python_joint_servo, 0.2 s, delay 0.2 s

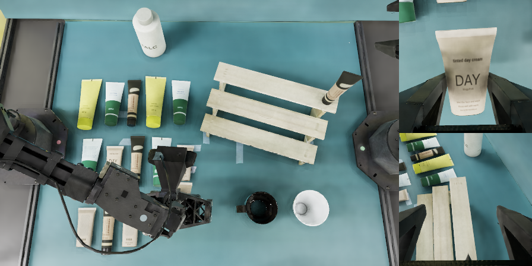R joints -24 -54 27 0 58 0, 90 -254 404, 33 80 -50, 92 -39 0, 62. L joints -26 18 5 11 65 -115, -146 60 90, 15 -10 -98, -7 -99 9, 33. Camera -173 -2 778, 27 3 -96, 2 -100 -3
right.servo_j([-0.418, -0.950, 0.469, 0.003, 1.009, 0.003])
right.gripper.move(0.062)
left.servo_j([-0.449, 0.316, 0.093, 0.193, 1.129, -2.010])
left.gripper.move(0.033)

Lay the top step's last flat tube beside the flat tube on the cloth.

left.servo_j([-0.466, 0.287, 0.279, -0.056, 0.954, -1.979])
left.gripper.move(0.023)
